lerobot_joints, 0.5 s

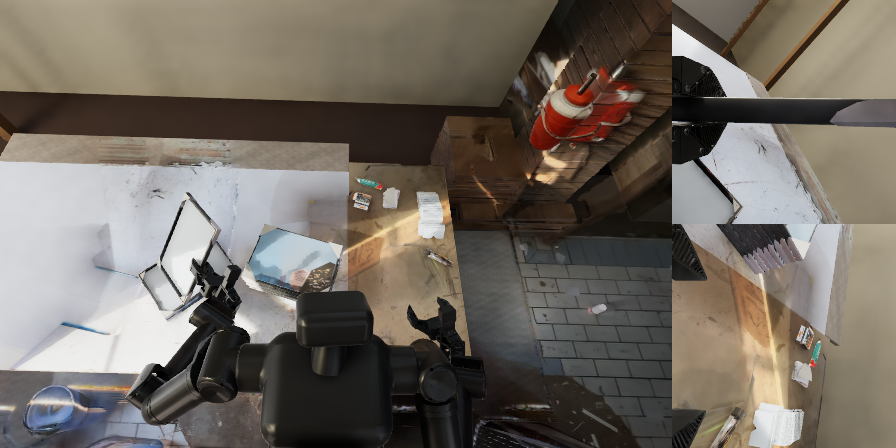R joints 54 -10 -26 -134 -13 18 29, 280 -330 266, 81 23 -55, 28 -96 1, 103. L joints 22 46 -11 -115 22 29 62, 399 494 281, 73 66 -18, 37 -60 -71, 19. Camera -88 -1 1538, 47 -1 -88, 2 -100 2
{"right_j1.pos": 54.0, "right_j2.pos": -10.0, "right_j3.pos": -26.2, "right_j4.pos": -133.6, "right_j5.pos": -12.6, "right_j6.pos": 17.5, "right_j7.pos": 29.3, "right_grip.pos": 100, "left_j1.pos": 22.3, "left_j2.pos": 46.4, "left_j3.pos": -10.9, "left_j4.pos": -114.5, "left_j5.pos": 22.4, "left_j6.pos": 29.1, "left_j7.pos": 61.7, "left_grip.pos": 18}

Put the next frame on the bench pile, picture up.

{"right_j1.pos": 54.0, "right_j2.pos": -10.0, "right_j3.pos": -26.2, "right_j4.pos": -133.6, "right_j5.pos": -12.6, "right_j6.pos": 17.5, "right_j7.pos": 29.3, "right_grip.pos": 100, "left_j1.pos": 23.0, "left_j2.pos": 42.7, "left_j3.pos": -6.9, "left_j4.pos": -112.0, "left_j5.pos": 24.2, "left_j6.pos": 20.0, "left_j7.pos": 59.6, "left_grip.pos": 0}
